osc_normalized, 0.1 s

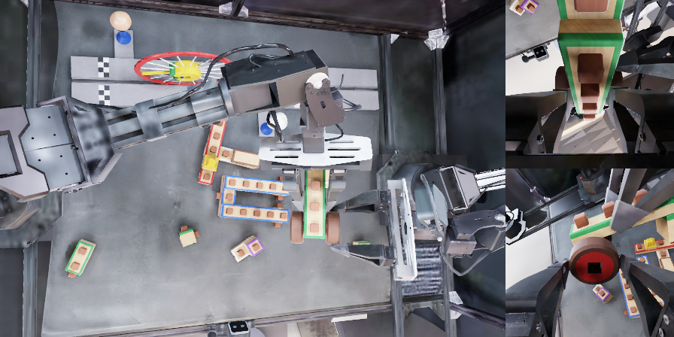R -62 -91 331, 3 90 -44, 91 -20 -36, 51. L -21 -49 342, -67 -32 -67, -3 -89 45, 31. Camera -4 197 870, 7 -27 -96, -2 -96 27

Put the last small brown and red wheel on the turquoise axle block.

[-0.007, -0.014, 0.010, 0.000, 0.003, 0.003, 0.69, -0.002, 0.014, -0.018, 0.022, -0.009, -0.012, 1.00]
